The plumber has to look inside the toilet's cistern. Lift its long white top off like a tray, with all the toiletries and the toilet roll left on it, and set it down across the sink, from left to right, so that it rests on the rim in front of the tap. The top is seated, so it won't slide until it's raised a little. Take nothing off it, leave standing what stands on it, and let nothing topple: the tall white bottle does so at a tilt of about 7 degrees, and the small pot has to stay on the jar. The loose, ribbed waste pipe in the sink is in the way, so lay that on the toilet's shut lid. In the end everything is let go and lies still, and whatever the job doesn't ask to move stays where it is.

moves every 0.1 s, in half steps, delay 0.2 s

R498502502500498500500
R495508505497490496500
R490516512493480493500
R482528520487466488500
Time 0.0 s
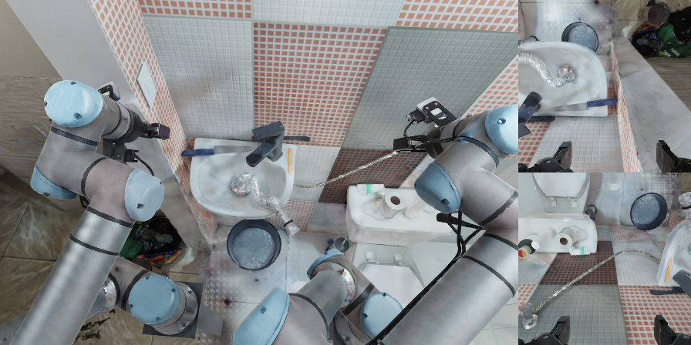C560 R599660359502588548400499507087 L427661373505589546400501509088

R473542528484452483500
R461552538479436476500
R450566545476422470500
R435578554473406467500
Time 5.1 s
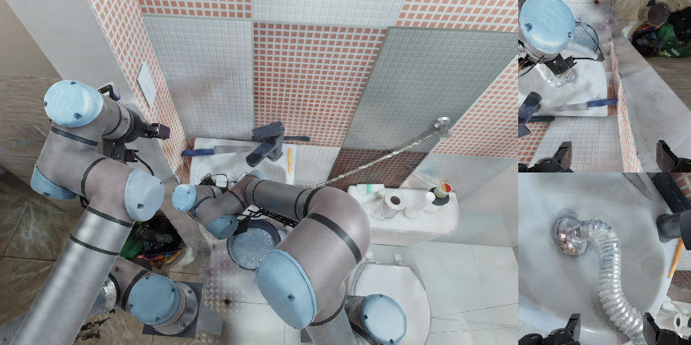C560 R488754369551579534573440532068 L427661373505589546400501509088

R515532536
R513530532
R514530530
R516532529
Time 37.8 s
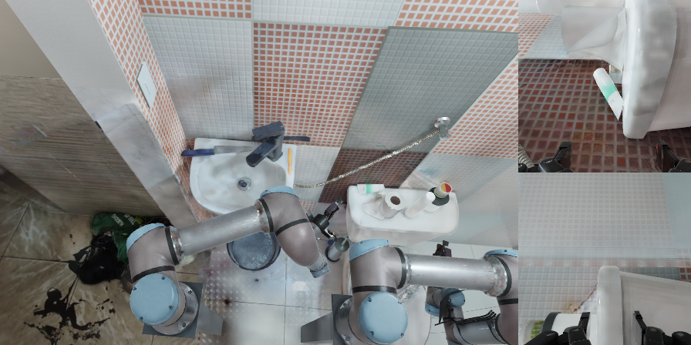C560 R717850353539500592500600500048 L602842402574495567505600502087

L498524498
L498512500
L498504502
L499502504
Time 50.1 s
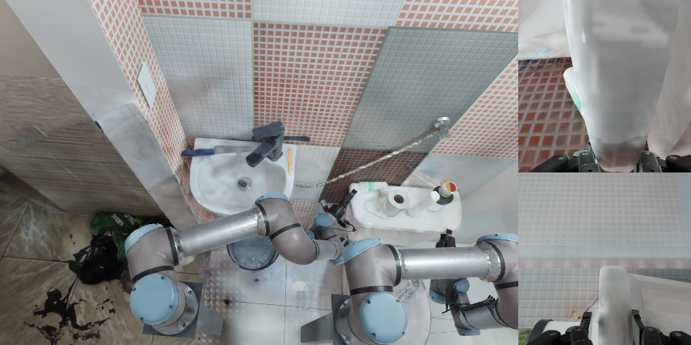C560 R722844365539500592499600500044 L621842417571494571501600507036

R509498523 L498504498
R511498522 L498504500
R509498523
R508498521
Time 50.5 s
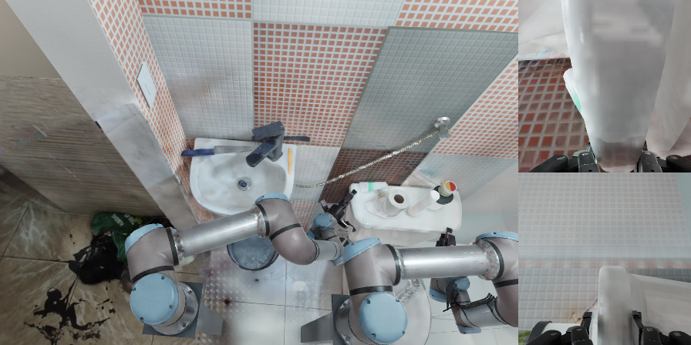C560 R723844367539500592499600500043 L622842416571494570501600507037

R508500521
R508500519
R507500517
R505502515
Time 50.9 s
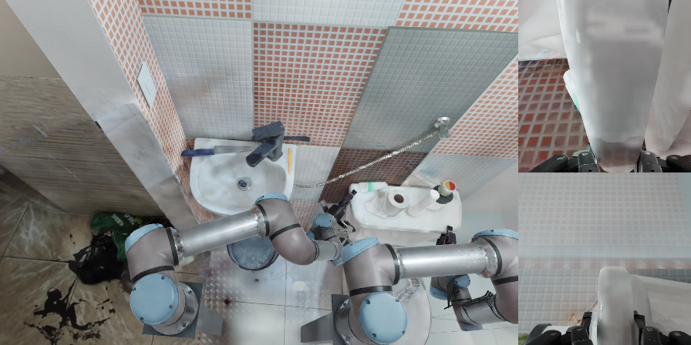C560 R724844370539500592499600500043 L621842416571494570501600507037

R505502513
R502502512
R502502510
R502500510
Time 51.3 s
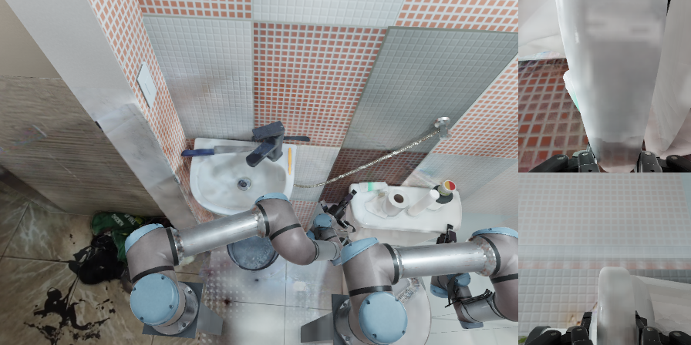C560 R725844371539500592499600500043 L621842416571495570500600507037

R502500510
R504500509
R504500509
R504502509
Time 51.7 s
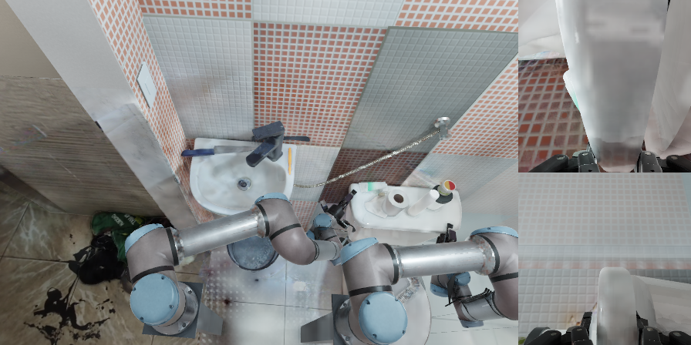C560 R725844372539500592499600500043 L621842416571495570500600507037

R504502509
R502502510
R501500506 L500500500500500498490
R501498504 L500500498
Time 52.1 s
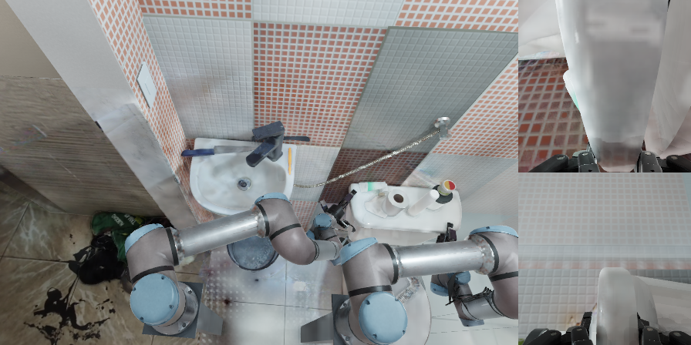C560 R725844373539500592499600500043 L621842416571495571500600507037

R500496502 L500500498
R498494502 L500500498501500496490
R498494500
R500492502
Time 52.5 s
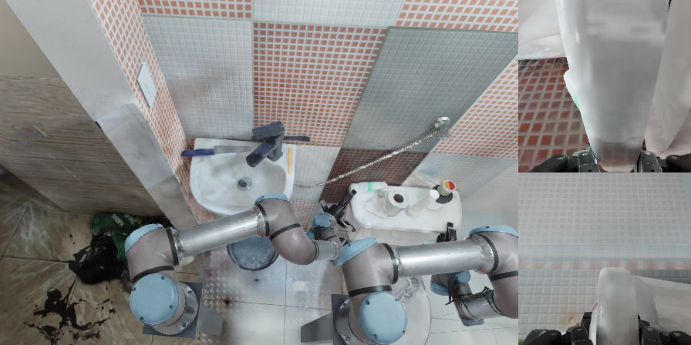C560 R726844373539500592499600500043 L621842416571494571501600507037

R500494502
R502496502
hold
hold
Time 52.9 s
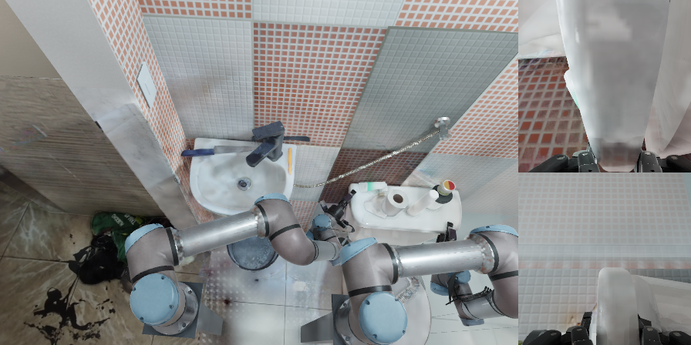C560 R725843373539500592499600500043 L621843416570493571502600508037

hold
R500498500500500498460 L502498500
R500496500500500498460
R498496500500500500460 L500496500
R498494498 L500494500
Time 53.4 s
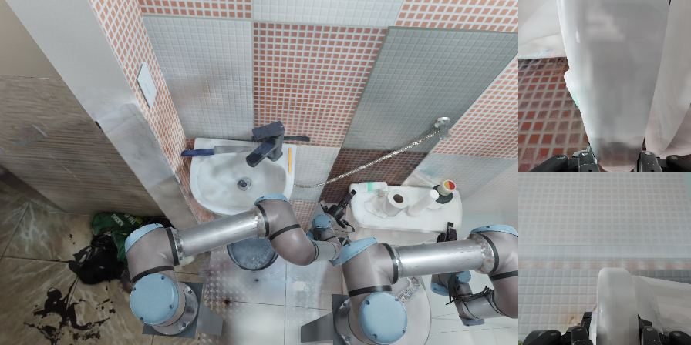C560 R726843373539500592499600500043 L621842416570493571503600508037

R495488497502500500463 L497486496
R495482495502500500463 L495480495
R490470490504500499463 L492466491
R487460486 L489456488
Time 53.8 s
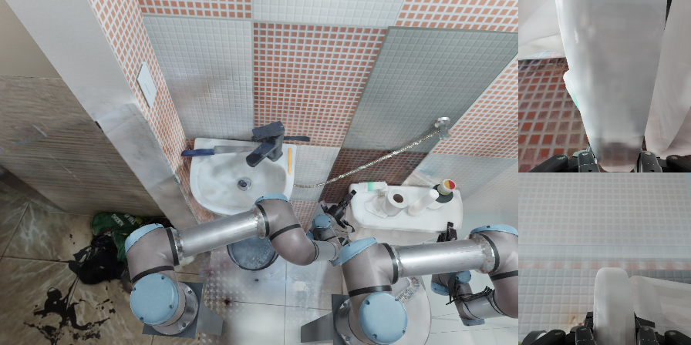C560 R725842373539500592500600500037 L621842416571493570502600508037

R484444479506500499490 L486440482
R481432475 L484428479
R475416468 L478410472
R471404465 L475398466
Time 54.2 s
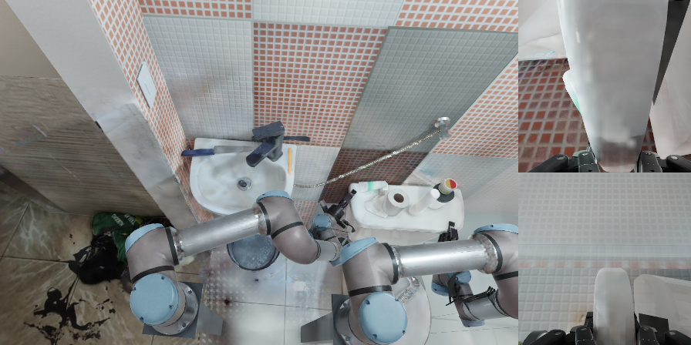C560 R724837372539498592501600502037 L620838414571493570502600508037

R465388456 L467382460
R462378451 L464370454
R456364442 L458358445
R450354434 L453348440500502498490
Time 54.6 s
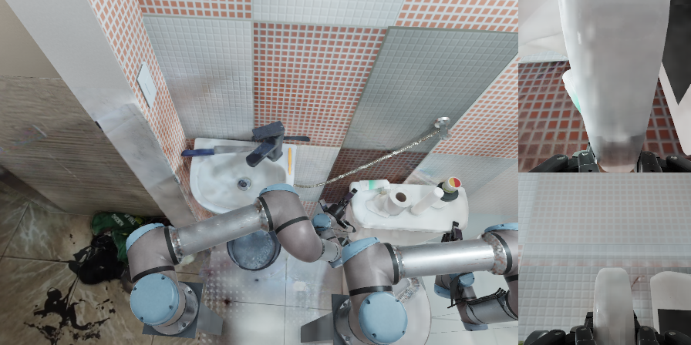C560 R721826368539497592501600503037 L617826411571493570502600508037

R444348432 L449340439
R439344431 L445336440
R453380448 L458372455
R450378453500502500490 L455370460
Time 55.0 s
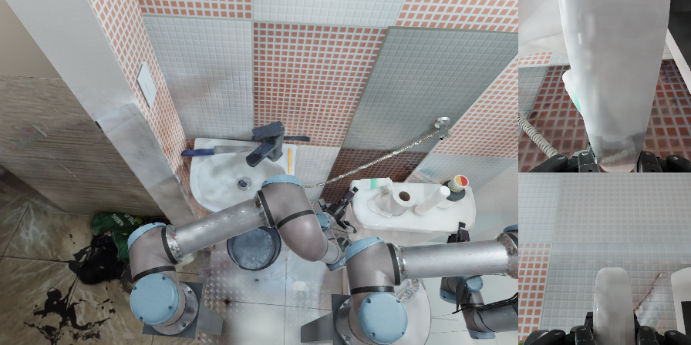C560 R716809361539496592501600503037 L612809404571493570502600508037

R447374458 L453366467
R439360461 L445352470500502498490
R434348464500504500490 L440340475
R429340469 L437332480
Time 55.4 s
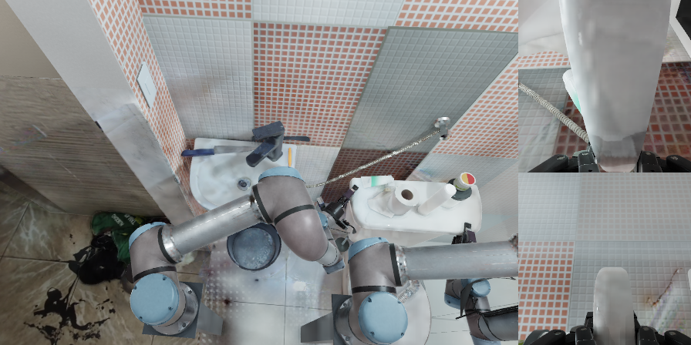C560 R710793355540496592501600503037 L606793399571493570503600507037

R427336474 L434330485500504500490
R443376481 L449368490
R442374485 L447368490
R440372485 L445366491
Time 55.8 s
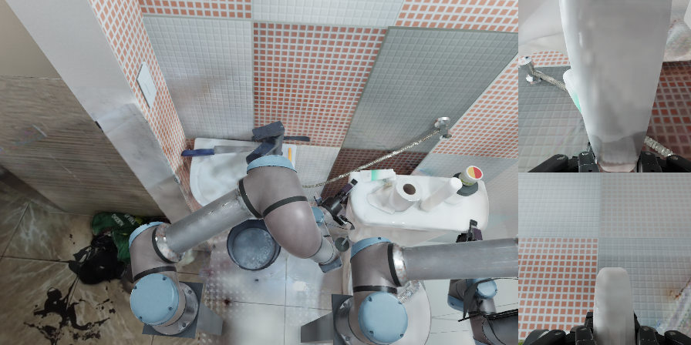C560 R703774351541496591502600503037 L599774396572493569503600507037

R436358486 L438352488
R430346485 L434340487
R424342489 L426336488
R418340490 L423334491
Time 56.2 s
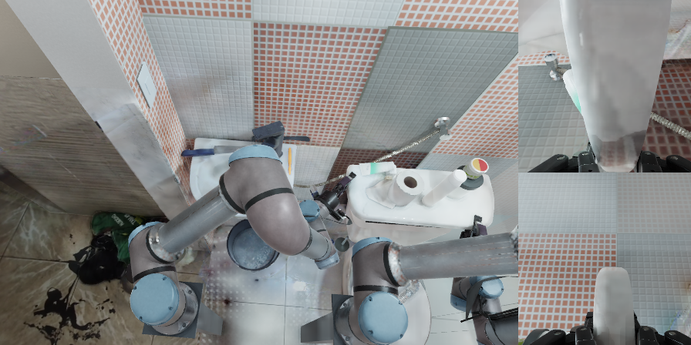C560 R696757349541496591502600503037 L593758395573493568503600507037

R435380492 L440374494
R430382498 L432376497
R423382501 L427376500
R410374510 L411368505
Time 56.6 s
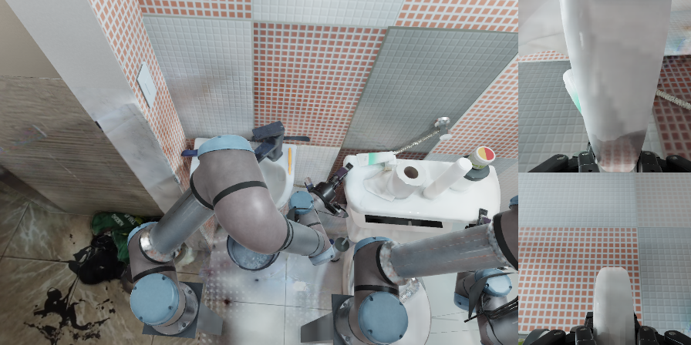C560 R688739348541496591502600503037 L584739393573493568503600507037

R397368516 L398362508500498500490
R387368525 L385362515
R378372532500496502490 L377366518
R371378540 L371374526500496498490
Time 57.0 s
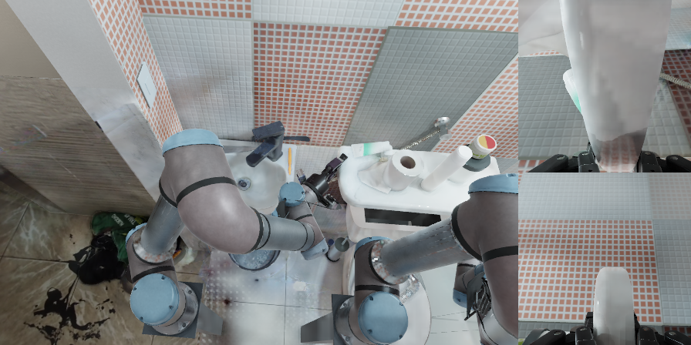C560 R678723348541496591502600503037 L575723394572493569503600507037

R368384545 L366380533
R371396548 L371390536
R375406547 L375400539
R385420545 L387414537
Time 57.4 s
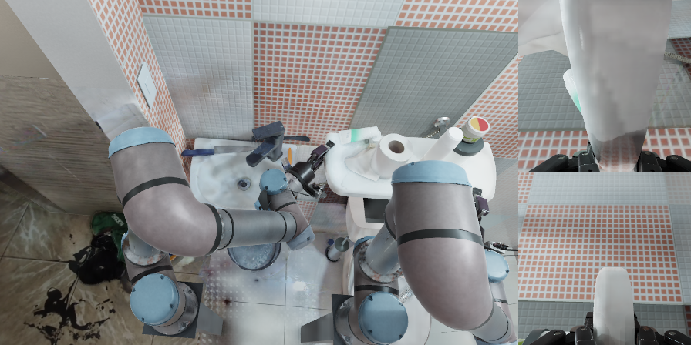C560 R664708353540496591502600503037 L560708397571493570503600507037

R394432543 L397424535
R410444538 L413438532
R421452534 L424448527
R438462527 L441458522
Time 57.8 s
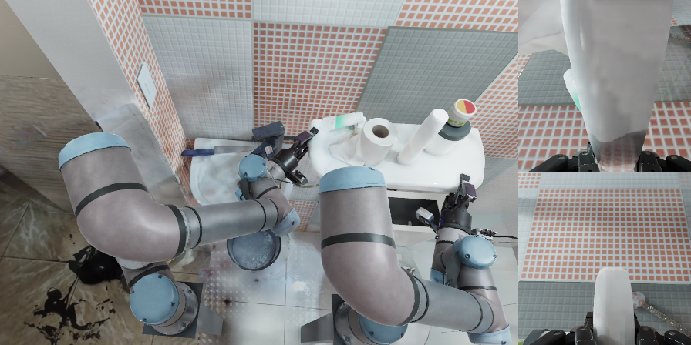C560 R650697358540496591502600504037 L545697402571493570503600507037

R449470522 L452466516
R464480515 L469476510
R477490509 L481484506
R487496505 L490490502
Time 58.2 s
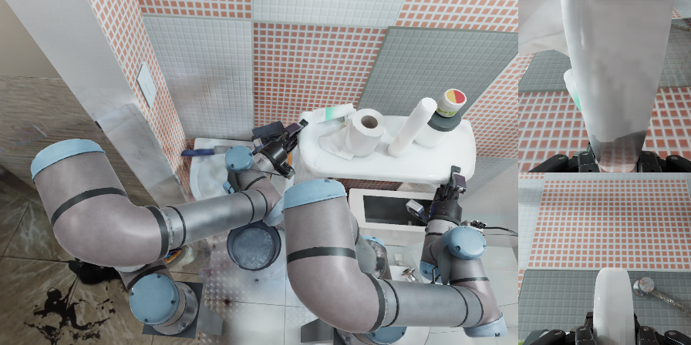C560 R642692362540496591502600504037 L537692405571493570503600507037

R493500504 L496494501
R495500503 L500496500
R496502503
hold
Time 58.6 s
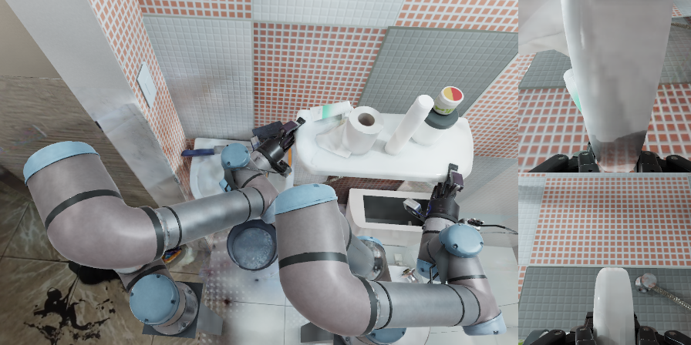C560 R640690362540496591502600504037 L536691406571493570503600507037

hold
R491502504 L493496504
R485502507 L485496507
R474500511 L474496511
R466500515 L466496515
R460502516 L458496516
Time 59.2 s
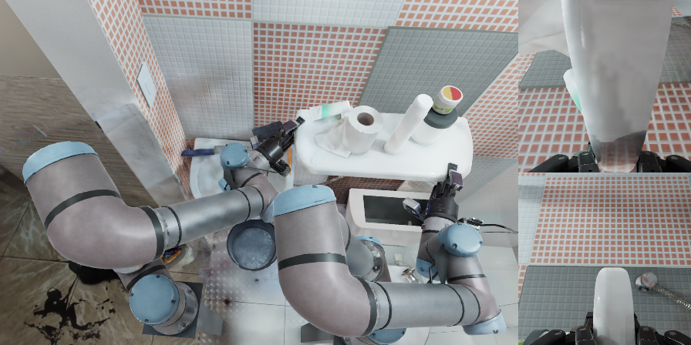C560 R640690363540496591502600504037 L535690406571493570503600507036

R457502519 L456496517
R455502519 L454496517
R453502520 L453496520
R453502520 L453498520
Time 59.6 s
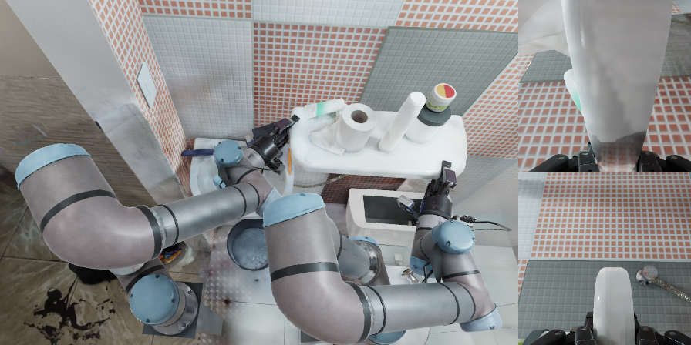C560 R635690365540496592502600504037 L531690408571493570503600507036

R462502516 L462498516
R462502514 L462498514
R460502514 L460498512
R458502514 L456498513
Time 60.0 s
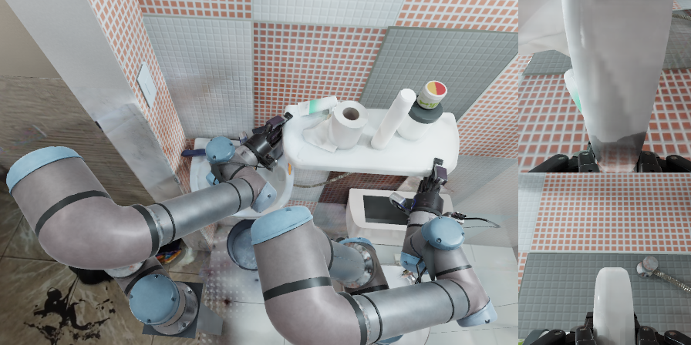C560 R630690367540496592502600504037 L525690410571492570503600507036

R454502513 L454498513
R452502514 L452498514
R452502514 L452498514
R452504514 L450498514
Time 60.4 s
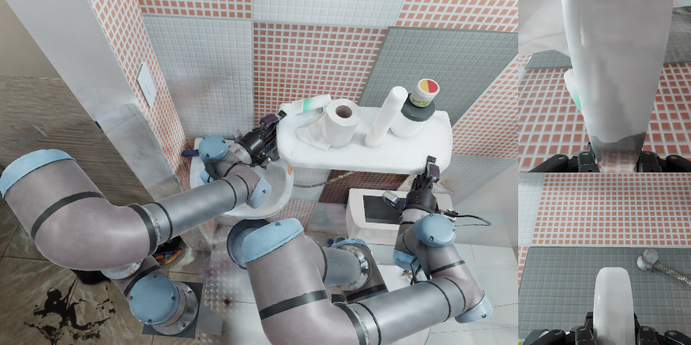C560 R625690369540496592502600504037 L521690412571492570503600507036

R462504512 L459500510
R461504510 L459500508
R458504506 L458500504
R456504505 L456500503
